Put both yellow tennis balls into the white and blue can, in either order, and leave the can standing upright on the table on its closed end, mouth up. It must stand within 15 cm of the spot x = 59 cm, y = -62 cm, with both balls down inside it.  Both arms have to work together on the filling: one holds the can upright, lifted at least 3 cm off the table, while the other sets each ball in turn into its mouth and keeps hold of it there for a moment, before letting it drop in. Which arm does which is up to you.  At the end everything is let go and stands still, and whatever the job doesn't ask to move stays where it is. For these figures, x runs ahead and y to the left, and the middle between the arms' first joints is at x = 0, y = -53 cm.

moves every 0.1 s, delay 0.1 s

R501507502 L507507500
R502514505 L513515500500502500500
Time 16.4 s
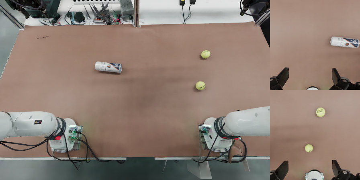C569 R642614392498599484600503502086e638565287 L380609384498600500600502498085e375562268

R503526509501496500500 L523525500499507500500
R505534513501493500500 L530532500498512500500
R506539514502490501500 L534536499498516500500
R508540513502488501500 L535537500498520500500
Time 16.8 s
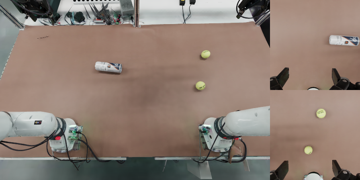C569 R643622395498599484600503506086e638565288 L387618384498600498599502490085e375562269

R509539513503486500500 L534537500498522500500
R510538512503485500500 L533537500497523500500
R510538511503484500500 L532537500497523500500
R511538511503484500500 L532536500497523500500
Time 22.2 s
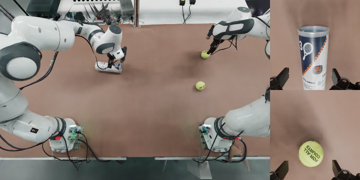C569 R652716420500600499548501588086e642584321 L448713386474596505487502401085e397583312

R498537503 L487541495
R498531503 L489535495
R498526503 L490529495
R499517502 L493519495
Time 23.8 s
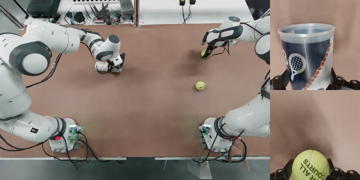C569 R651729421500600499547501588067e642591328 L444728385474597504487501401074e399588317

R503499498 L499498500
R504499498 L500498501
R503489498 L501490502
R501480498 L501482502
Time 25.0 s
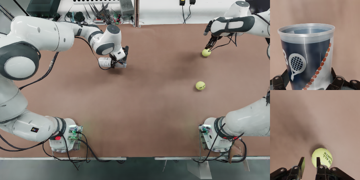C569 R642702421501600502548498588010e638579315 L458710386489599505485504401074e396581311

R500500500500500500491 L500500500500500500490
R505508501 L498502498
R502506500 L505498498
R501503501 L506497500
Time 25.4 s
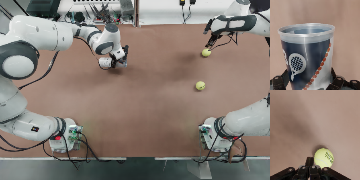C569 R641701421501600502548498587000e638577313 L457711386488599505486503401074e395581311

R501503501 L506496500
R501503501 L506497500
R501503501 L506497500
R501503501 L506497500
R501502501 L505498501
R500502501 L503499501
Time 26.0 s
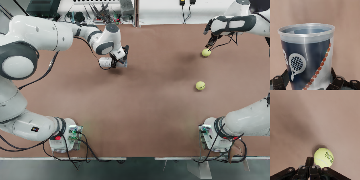C569 R642701421501600502548498587000e638578314 L458710385489599506485504401074e395581311

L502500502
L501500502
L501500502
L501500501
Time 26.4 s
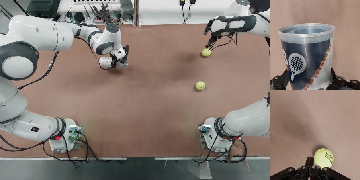C569 R642702421501600502548498587000e638578314 L458710386489599506485504401074e395581310

L502501501
L502501500
L502502499
L501502499
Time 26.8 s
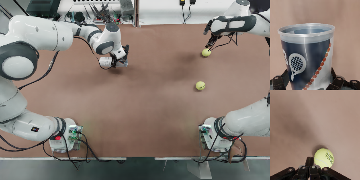C569 R642702421501600502548498587000e638578314 L458710386489599506485504401074e396581310

L501502499
hold
hold
hold
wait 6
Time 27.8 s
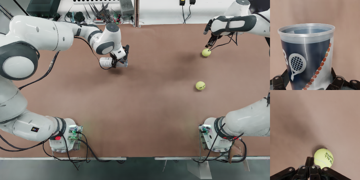C569 R642701421501600502548498587000e638578314 L458710386489599505486504401074e396581311

hold
hold
hold
R500498500500500500540 L503491500
R501496500500500500540 L506483501
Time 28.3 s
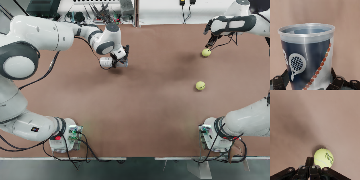C569 R642702421501600502548498587000e638578314 L459710386489599505486504401074e396581311

R503496501500500500540 L520477502499501496490
R506496501499500500540 L532475502499502492490
R508497501499500500540 L540475502498503489490
R510499501499499500540 L543478502497503484490
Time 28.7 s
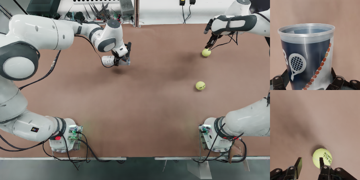C569 R643701422501600503549497587049e639578314 L467704387495600504486504401074e396581311

R511502501498499500537 L545481503496503480490
R511505501498499500525 L545485506496503476490
R511507502498499500513 L545488508496503474490
R511508502 L546491509496503473490
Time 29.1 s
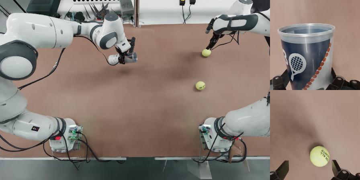C569 R646702423501600502549498587086e640579315 L481698387516599500483502401074e395582312

R511508502 L548491509496503473490
R511508503 L550491509496502473490
R511508503498499501500 L552490509495502473490
R510508503 L553490509495502472490
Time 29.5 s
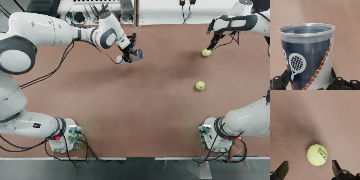C569 R649704424501600502549498587086e641580317 L495696388541591494481502402074e391587318

R509509503 L553490510495502472490
R507508502 L553490511495501471490
R506508502 L554490512495501471490
R505507501 L554489512495501470490
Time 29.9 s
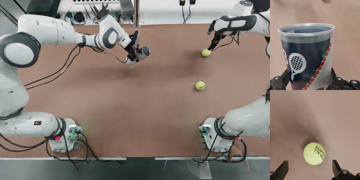C569 R652707425501600501549499587086e642582319 L509694388562577487479501402074e388597327

R505507501 L555488512494500470490
R504507501499499501500 L555487513494500470490
R504506502 L551486514494499471490
R502505502 L539486514496499477490
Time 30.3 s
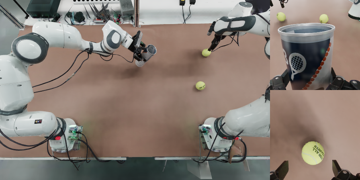C569 R653709425501600500549500587086e643584321 L525694389579558481476500403074e387612336

R502504502 L533486514497498479490
R501503501 L528484513497498482490
R501503501 L526482511498498483490
R501502500 L521482510498498486490
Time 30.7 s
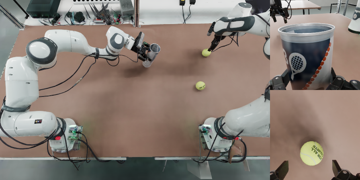C569 R654711425501600499549500587086e643585322 L533695391588543479476500403074e387625341

R501502501 L519482508499499488490
R500502501 L517483507499499489490
R500502501 L516482507499499490490
R500502501 L515483507499499490490
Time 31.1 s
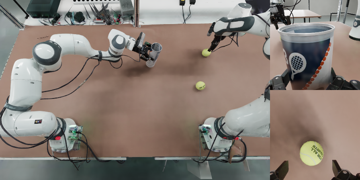C569 R654711425501600499549501587086e643585322 L537695392591535478476499403074e389632342

R500502501 L513483506500499491490
R500502501 L512483506500499491490
R500502501 L512483506500499491490
R500502502 L509483506500499493490
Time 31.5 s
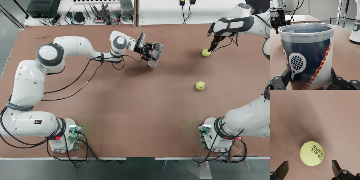C569 R654712425500600499549501587086e643585322 L540695392593530477476500403074e390636342

R500501502 L507483506500498494490
R500501502 L505483506501498496490
L503482505501499496490
L503482505501499496490
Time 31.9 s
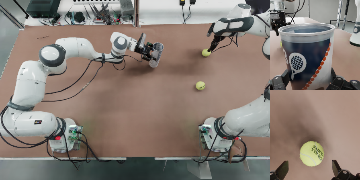C569 R654712425501600499549501587086e643585323 L541695392593528477476499403074e391638342

L503483505501499496490
L502486504501499497490
L500491503
R497500500 L499497502
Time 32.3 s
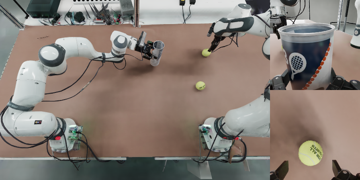C569 R655712426501600499548500588086e643585323 L542691393594526478477501403074e391638342

R497500500 L498500501
R498500499 L498501500
hold
hold
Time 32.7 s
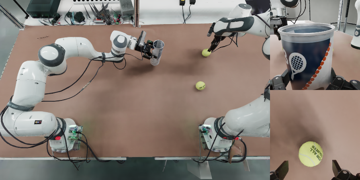C569 R655712426500600500548501588086e643585323 L542691394594525478477501403074e391638342

hold
hold
L499500498
L499500498
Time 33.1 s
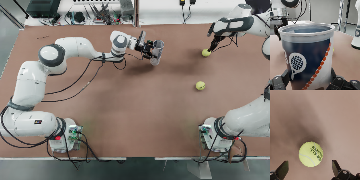C569 R654712426500600500548500588086e643585323 L542691394594525478477501403074e391639342

L499501498
L499500498
hold
hold
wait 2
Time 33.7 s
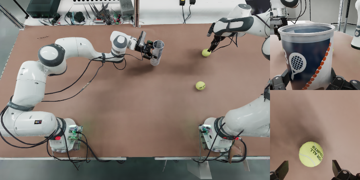C569 R654712426500600500548501588086e643586323 L542691393594525478477501403074e390639342

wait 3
R500513500
R500524501
R500532501
R500530502
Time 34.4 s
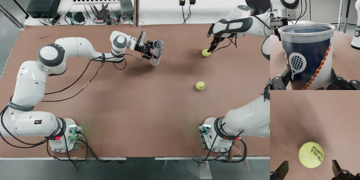C569 R654716425500600500548500588086e643587324 L542691393594525478477501403074e390639342

R500528503
R499522504
R499518505
R499515505
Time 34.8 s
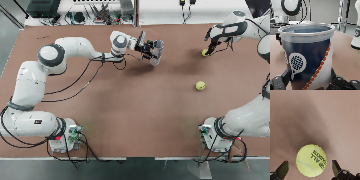C569 R654724424500600500548501588086e643590327 L542690393594525478477501403074e390638342

R499512505
R499511506 L499502500
R499511506 L499502500
R499511506 L499502500
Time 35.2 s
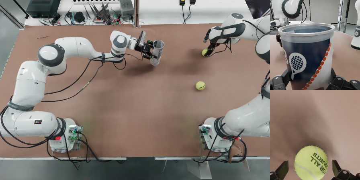C569 R654727424500600500548500588086e643591328 L542690393594525478477501403074e390638342

R499512506 L499502500
R499510506 L499502500
R499508507
R499505507
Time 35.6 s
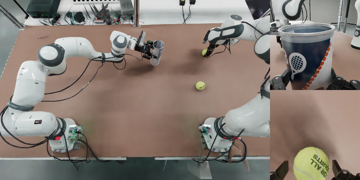C569 R654729424500600499548501588086e644592329 L542691393594525478477501403074e390638342

R499503507500499500460
R499502507500499500460
R499502507500499500460
R499503506500500500460
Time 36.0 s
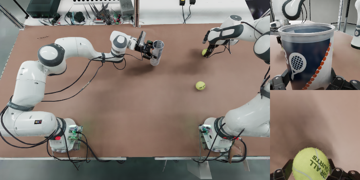C569 R654729425500600500548500588067e644593329 L542691393594525478477501403074e390638342

R499503504499500500460
R500502502499500500460
R499502501499500500460
R499502500
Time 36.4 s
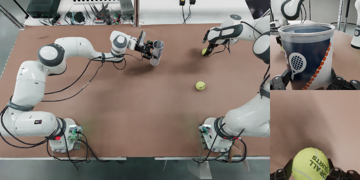C569 R654729426500600500548500588067e644593330 L542691393594525478477501403074e390638342

R499502500
R499502500
R499502500
R499502500
R499502500
R499502500
R499502500
R499502500
R499502500
R499502500
R499502500
R499493499
R498483499
R493462497
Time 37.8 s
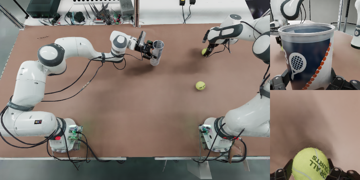C569 R654729426500600500548500588067e643593329 L542691393594525478477501403074e390638342

R488442493
R478426487
R471418481
R477436480
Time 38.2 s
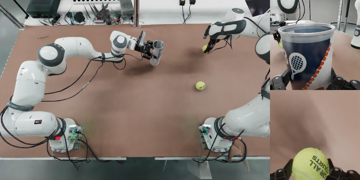C569 R649715429499600500546500589067e642588325 L542691393594525478477501403074e390638342

R473443474
R469448470499503499490
R461447468499503499490
R455443466499503499490
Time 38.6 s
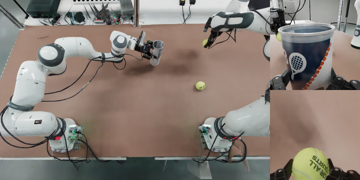C569 R639699426499600500546500589067e638580317 L542691393594525478477501403074e390638342

R451442465499502498490
R450444463499502498490
R450448463499503498490
R451452463499503497490
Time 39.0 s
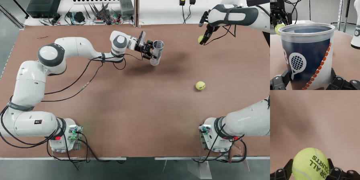C569 R621684421498600500546501589067e634574309 L542691393594525478477501403074e390638342

R457460466499503497490
R463466468499503497490
R468471471500503497490
R471474472500503497490
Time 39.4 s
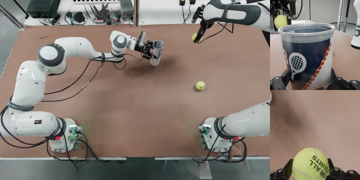C569 R605674415497600499546502589067e631571302 L542691393594525478477501403074e390638342

R471475473500503497490
R470475473500503497490
R468475473500503496490
R467474474500503496490
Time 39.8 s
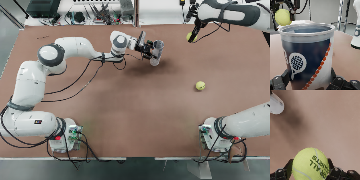C569 R592669410497600499546502589067e629570299 L542691393594525478477501403074e390638342

R467474475500503496490
R468475477500503496490
R469477478500503496490
R469478479501503496490
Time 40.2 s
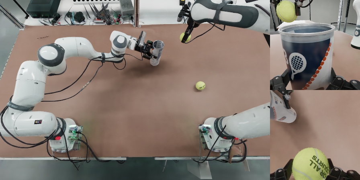C569 R578664405497600498546503589067e626569297 L542691393594525478477501403074e390638342

R469480480501503496490
R468481480501503496490
R469482481501503495490
R468485482501503495490
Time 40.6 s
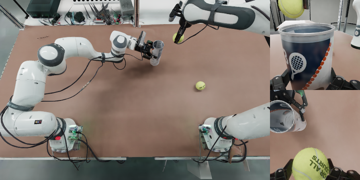C569 R565660399496600498546503589067e624569296 L542691393594525478477501403074e390638342

R469487484501503495490
R472491487501503495490
R480493491501503495490
R485495494501503496490
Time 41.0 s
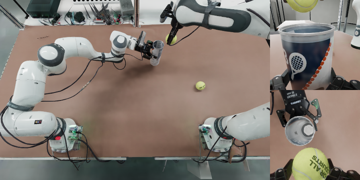C569 R553657394496600498546503589067e621569296 L542691393594525478477501403074e390638342

R490496496501503496490
R493496497501503496490
R495496497501503495490
R499496497502502495490
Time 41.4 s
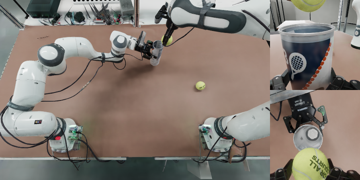C569 R547657393496600498546504589067e620570297 L542691393594525478477501403074e390638342

R500496498502502495490
R501496497502503495490
R501496497502503495490
R500496497502503496490
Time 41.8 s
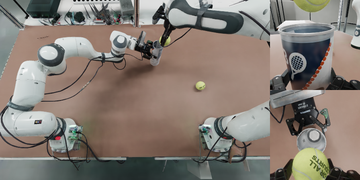C569 R544657392496600498546504589067e619571298 L542691393594525478477501403074e390638342

R501496498501503496490
R503496499502503496490
R506496500502503496490
R507496500502503495490
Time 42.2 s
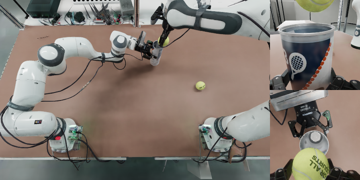C569 R543657391496600498546504589067e618571298 L542691393594525478477501403074e390638342

R508495500502503495490
R508495500502503495490
R506496499501502497490
R504497499
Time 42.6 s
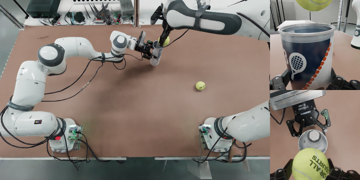C569 R544656392499600499548501588067e618571298 L542691393594525478477501403074e390638342

R504498499
R503499499
R502499499
R502499499
